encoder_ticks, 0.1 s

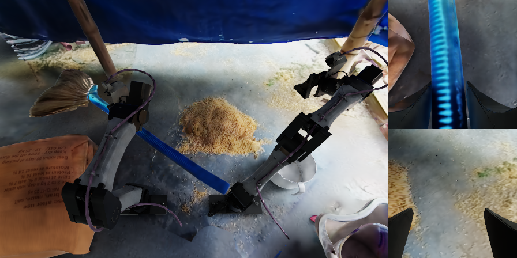R joints -52 123 127 -59 -69 -52, 413 -475 278, 86 42 -28, 43 -90 -1, 87. L joints -11 66 64 -53 -45 -38, 273 245 227, 53 62 -58, 70 -70 -11, 39. Camera -174 -16 867, 53 -1 -85, -1 -100 1
1457,3450,3496,1380,1259,1453,87,1928,2801,2775,1447,1539,1620,39

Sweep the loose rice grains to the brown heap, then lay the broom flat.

1457,3450,3496,1379,1259,1453,87,1847,2820,2822,1356,1486,1528,0
